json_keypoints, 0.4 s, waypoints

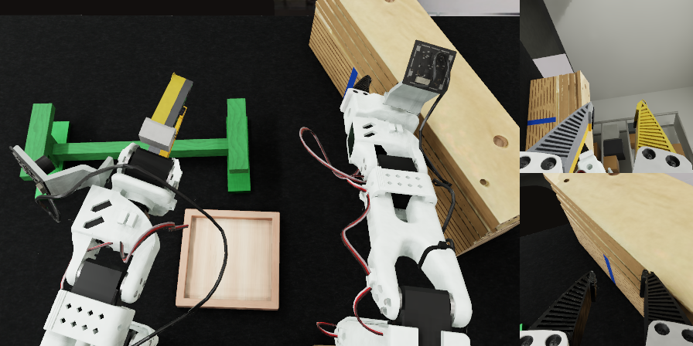R 303 -159 137, 90 -9 -43, -17 -97 -15, 26. L 211 53 237, 96 -28 1, -7 -22 97, 27. Camera -13 -6 573, 43 -3 -90, 0 -100 3
{"right": {"points": [194.8, -148.2, 188.7, 306.6, -136.3, 140.8, 299.0, -181.0, 133.9]}, "left": {"points": [95.2, 85.9, 236.2, 208.9, 47.7, 260.4, 212.2, 57.8, 214.4]}}

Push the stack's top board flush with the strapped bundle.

{"right": {"points": [193.0, -146.3, 190.9, 304.7, -134.8, 142.9, 297.3, -178.5, 136.1]}, "left": {"points": [95.1, 86.0, 235.9, 208.5, 47.6, 261.3, 212.3, 57.9, 214.4]}}
